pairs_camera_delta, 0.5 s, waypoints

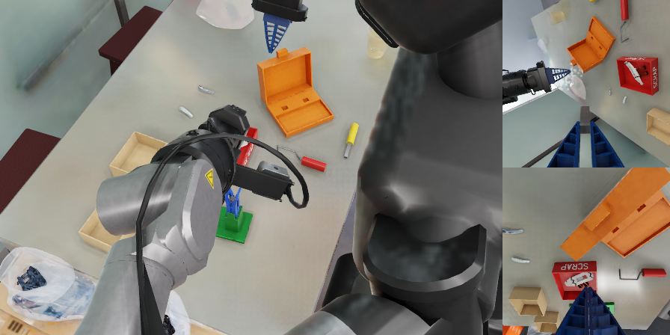R 46 -272 1112, -17 79 58, 93 33 -17, 0. L -29 -58 774, 27 -32 91, -37 83 41, 9. Camera 937, 0 -57 -82

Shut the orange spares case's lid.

R: position x=+6 y=-22 z=+36 rotation rx=+8.9 ry=+4.6 rz=-2.3 | L: position x=+0 y=+0 z=+0 grip=-9
